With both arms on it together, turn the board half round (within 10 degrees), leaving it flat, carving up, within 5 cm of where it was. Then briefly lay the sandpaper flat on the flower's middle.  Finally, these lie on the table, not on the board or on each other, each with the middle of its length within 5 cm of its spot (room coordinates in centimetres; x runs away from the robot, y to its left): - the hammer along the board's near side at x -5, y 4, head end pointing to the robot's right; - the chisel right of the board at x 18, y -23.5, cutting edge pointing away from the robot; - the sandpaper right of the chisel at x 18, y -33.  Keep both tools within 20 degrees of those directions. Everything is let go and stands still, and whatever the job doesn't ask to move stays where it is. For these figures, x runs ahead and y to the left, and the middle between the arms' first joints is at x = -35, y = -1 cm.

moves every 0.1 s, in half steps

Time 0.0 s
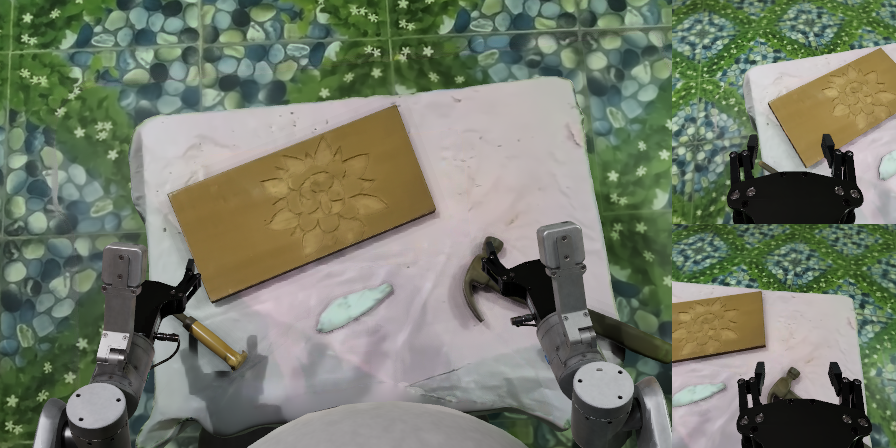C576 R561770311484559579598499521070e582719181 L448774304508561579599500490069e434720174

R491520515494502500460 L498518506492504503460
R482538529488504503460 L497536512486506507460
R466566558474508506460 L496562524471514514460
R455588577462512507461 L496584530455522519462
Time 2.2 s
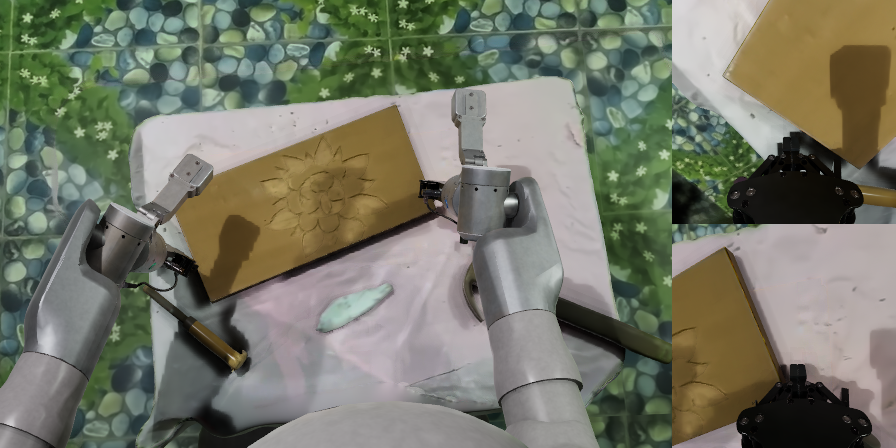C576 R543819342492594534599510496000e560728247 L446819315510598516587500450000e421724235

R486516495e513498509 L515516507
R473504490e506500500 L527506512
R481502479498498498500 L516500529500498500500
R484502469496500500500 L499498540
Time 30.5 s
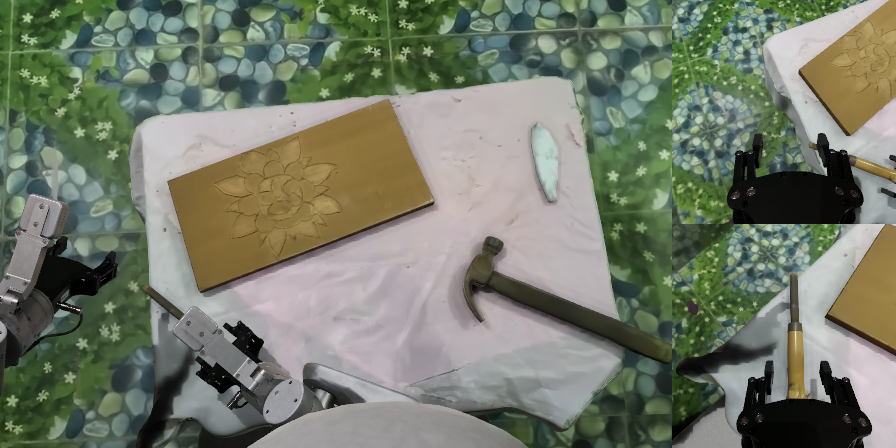C576 R461811283449577539562500579048e565732232 L423782309519576562596500471060e391698199

R473538520500498500493
R472538524
R477530520
R483520515
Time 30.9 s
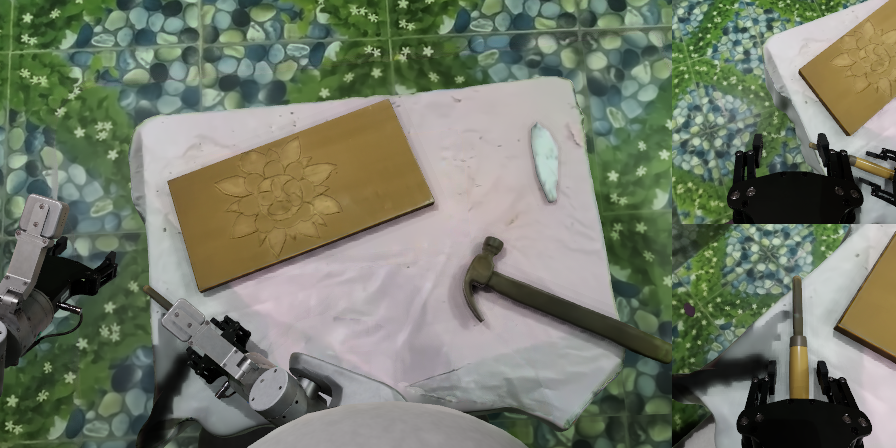C576 R457818286449577539561500579045e557731235 L423782309519576562596500471060e391698199

R493508509
R496500504
hold
hold
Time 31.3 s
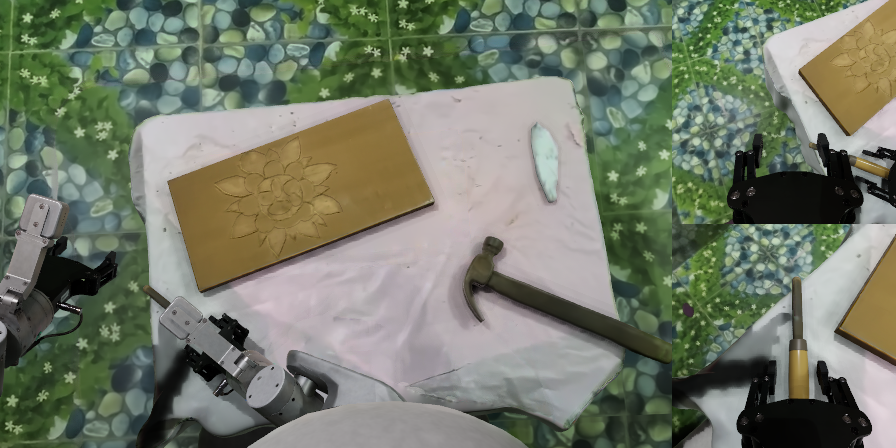C576 R456819287449577539561500579045e555730236 L423782309519576562596500471060e391698199

R498500502500498500460
R498498502500498500460
R500498502500500500469
R500500500500500500480
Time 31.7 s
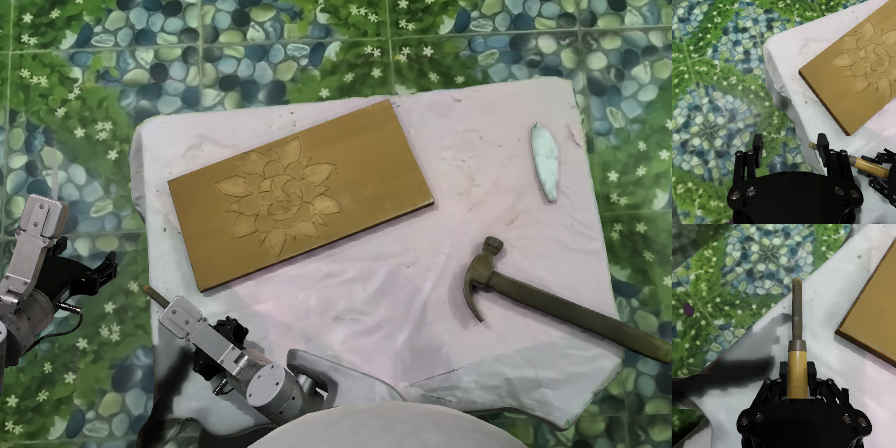C576 R456819287449577539561500579021e555730237 L423782309519576562596500471060e391698199

R500500500500500500480
R500500500500500500480
R500490500e509498513
R500480500e515498513
R504464506
R506456506
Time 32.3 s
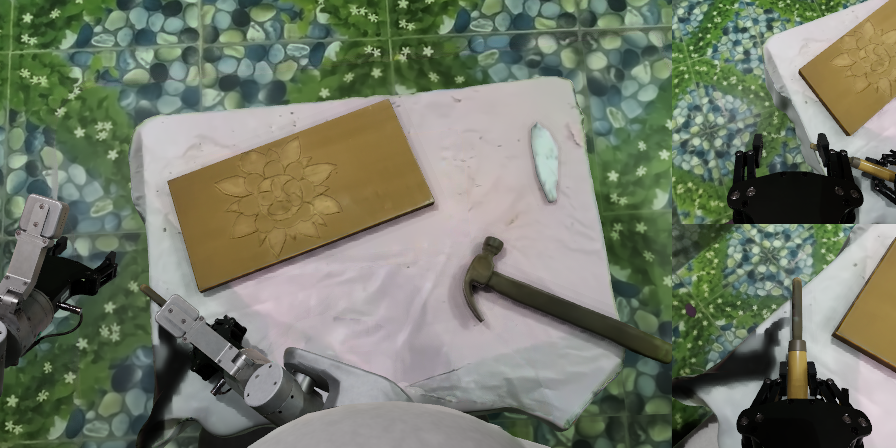C576 R456815287449577539560500580021e558730238 L423782309519576562596500471060e391698199

R538450523498508500490
R571448543498516498490
R602470561498522496490
R613492565496524498490
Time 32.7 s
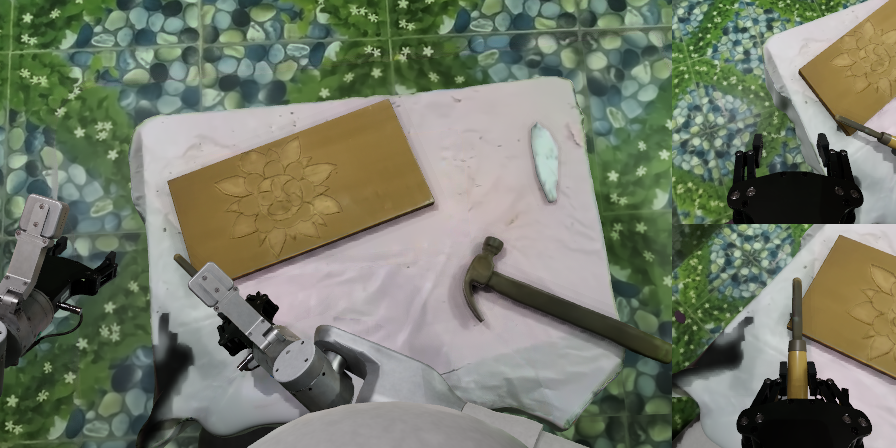C576 R470806296454578543569501572021e570731237 L423782309519576562596500471060e391698199

R621504568496526496490
R621502568496528496490
R619500568498530498490
R621502568498532496490
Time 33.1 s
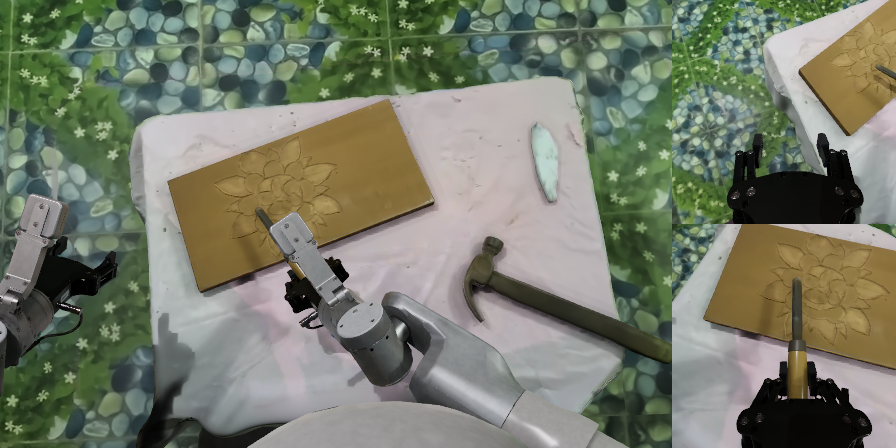C576 R494806310466580549582501557021e580730236 L423782309519576562596500471060e391698199

R619502566500532498490
R617500568500532500490
R621502568500532498490
R621500570502532498490e515498487
